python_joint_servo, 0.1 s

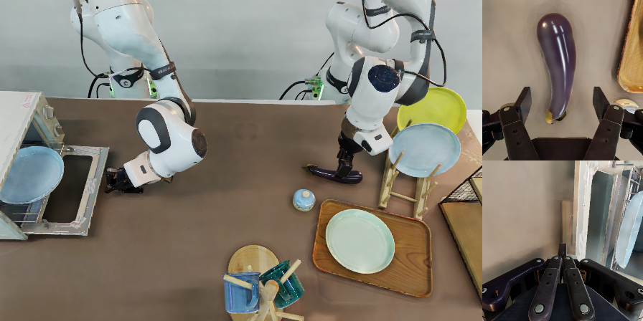R joints 15 23 8 -115 -51 104 54, 528 -370 29, 0 -77 -64, 0 -64 77, 0. L joints -45 -4 26 -138 2 135 -90, 466 297 68, -1 0 -100, 96 -27 -1, 70. Camera 1045 -51 890, -59 6 -81, 2 100 6
right.servo_j([0.262, 0.409, 0.140, -2.008, -0.888, 1.810, 0.935])
right.gripper.move(0.000)
left.servo_j([-0.790, -0.077, 0.457, -2.413, 0.030, 2.354, -1.579])
left.gripper.move(0.070)

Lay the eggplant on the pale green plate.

left.servo_j([-0.792, -0.046, 0.459, -2.427, 0.012, 2.399, -1.565])
